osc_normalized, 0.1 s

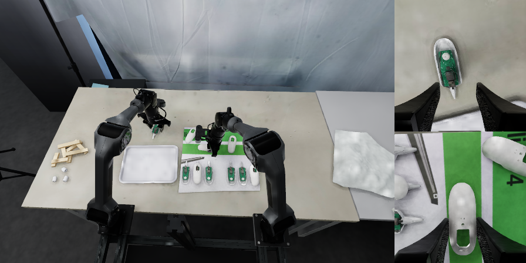R 345 -72 38, 1 22 -98, 100 -1 1, 36. L 439 194 48, -1 1 -100, -31 -95 -1, 51. Camera -164 -47 931, 55 4 -83, 5 -100 -1

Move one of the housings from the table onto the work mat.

[0.003, -0.002, -0.023, -0.002, 0.004, -0.001, 0.38, 0.002, 0.008, -0.011, 0.001, 0.000, 0.023, -0.05]
